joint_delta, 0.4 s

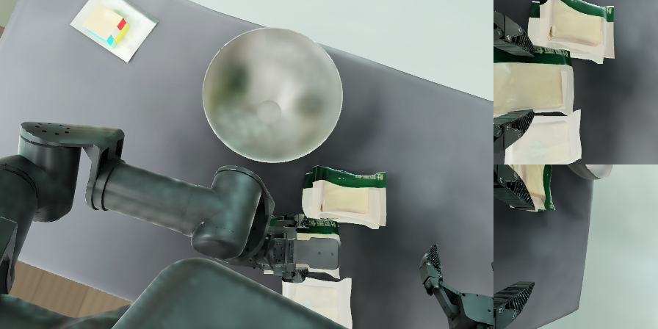R joints 63 -23 -22 -134 -26 17 7, 259 -345 183, 79 12 -60, 16 -99 1, 105. L joints -31 25 -87 -114 53 59 30, 164 -93 58, 14 -45 -88, -95 -30 0, 79. Camera 155 31 947, 15 5 -99, 34 -94 0

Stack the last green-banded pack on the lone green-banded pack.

L496496493513491492486522
